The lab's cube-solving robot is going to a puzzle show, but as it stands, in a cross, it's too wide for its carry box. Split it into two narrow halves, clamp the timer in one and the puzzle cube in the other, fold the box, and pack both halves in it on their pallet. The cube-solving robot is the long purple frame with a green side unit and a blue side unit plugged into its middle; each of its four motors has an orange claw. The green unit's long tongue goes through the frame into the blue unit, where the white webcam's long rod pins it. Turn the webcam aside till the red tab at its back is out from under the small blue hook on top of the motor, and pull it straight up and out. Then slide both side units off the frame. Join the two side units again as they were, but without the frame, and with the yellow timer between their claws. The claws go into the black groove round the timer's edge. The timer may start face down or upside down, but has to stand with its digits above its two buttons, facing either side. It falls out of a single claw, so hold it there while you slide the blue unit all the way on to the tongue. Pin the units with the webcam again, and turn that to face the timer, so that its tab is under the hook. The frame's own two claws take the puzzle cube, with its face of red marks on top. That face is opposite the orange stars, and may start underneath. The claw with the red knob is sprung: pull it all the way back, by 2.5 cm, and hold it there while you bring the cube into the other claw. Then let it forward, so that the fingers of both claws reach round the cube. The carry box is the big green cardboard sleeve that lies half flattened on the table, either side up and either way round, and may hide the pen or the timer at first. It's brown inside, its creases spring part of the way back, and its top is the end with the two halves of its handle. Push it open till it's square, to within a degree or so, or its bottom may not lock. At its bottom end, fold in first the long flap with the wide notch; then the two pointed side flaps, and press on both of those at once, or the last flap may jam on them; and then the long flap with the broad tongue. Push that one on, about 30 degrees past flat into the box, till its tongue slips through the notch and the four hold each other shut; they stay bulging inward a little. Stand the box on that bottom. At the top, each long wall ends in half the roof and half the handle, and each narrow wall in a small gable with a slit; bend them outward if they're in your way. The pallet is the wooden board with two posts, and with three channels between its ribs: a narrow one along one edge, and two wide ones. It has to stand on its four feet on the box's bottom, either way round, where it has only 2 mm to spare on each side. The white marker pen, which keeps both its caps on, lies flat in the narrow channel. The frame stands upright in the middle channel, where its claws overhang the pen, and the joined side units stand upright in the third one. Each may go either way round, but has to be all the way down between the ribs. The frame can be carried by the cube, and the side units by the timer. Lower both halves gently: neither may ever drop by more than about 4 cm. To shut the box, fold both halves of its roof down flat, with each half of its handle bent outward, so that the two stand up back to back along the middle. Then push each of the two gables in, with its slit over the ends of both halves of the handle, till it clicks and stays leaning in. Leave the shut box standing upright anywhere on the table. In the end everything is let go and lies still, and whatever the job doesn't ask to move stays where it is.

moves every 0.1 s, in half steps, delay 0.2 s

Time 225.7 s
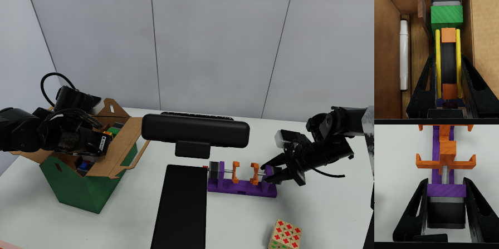C539 R553629358424564507507498600036 L446613370517573566596504471024

R507514493492500497490 L510466517515500494490
R509512493492502497490 L510466515513500494490
R509512491492502497490 L510466515513500494490
R509512491492502497490 L510466515513500492490
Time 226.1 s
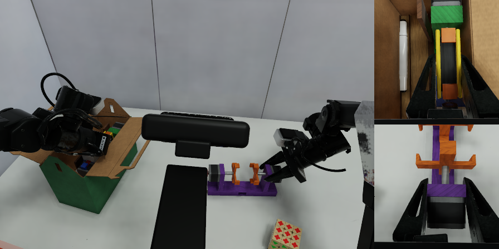C539 R553629358423564501501500600036 L446613371517573567596504471024

R509512491492502497490 L510464517513500492490
R509512491492502497490 L510464517513500492490
R509512491492502497490 L510466517513500492490
R509512491492502497490 L510468515513500492490
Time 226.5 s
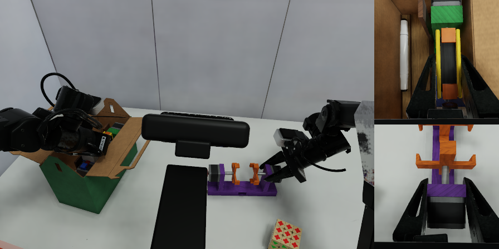C539 R553629358423564501501499600036 L446613370516573567596505472024

R509512491492502497490 L512468515513500492490
R507512493492502497490 L512468515513500492490
R505510493494502497490 L510468515513500492490
R505510493494500497490 L510466515513500492490
R505510493494500497490 L510466515513500492490
R505510493494502497490 L510466515513500492490
R505510493494502497490 L510466515513500492490
R505510493494500497490 L510466515513500492490
R505510493494500497490 L508472513511500495490
R505510493494502497490 L505484507508500497490
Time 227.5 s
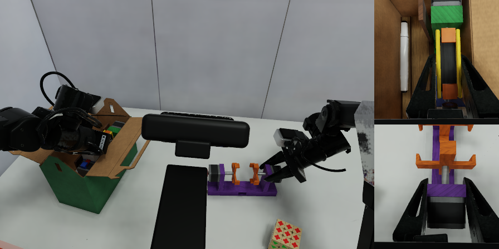C539 R553629358423564501501499600036 L446611371517571568596504472024

R505510493494502497490 L502494504
R505510493494500497490 L502496502
R505510493494500497490 L502496502
R505510493494502497490 L502496502
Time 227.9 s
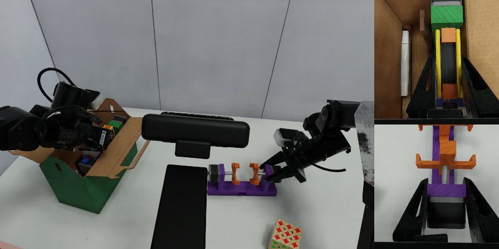C539 R553629358423564501501499600036 L447609372518569570596503472024

R505510493494502497490 L502496502
R505510493494500497490 L500496502
R505510493494500497490 L500496502
R505510493494502497490 L500496502
R505510493494502497490 L502496502
R505510493494500497490 L502496502
R505510493494500497490
R505510493494502497490 L500510502500500502490
R505510493494502497490 L498522504497500504490
R505510493494500497525 L498534500495500507490
R505510493494500497525 L498538498493500505490
R519484494494502499521 L496534497495500505490
R532452496 L498528496495500505490
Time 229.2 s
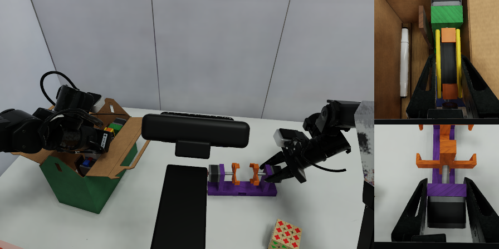C539 R553629358424565500501501600047 L447612372517570570596505472024

R540440499 L498524498
R531456492502506498511 L502518498
R524474483500508496511 L504514498496502500490
R519488457499514494518 L504514498
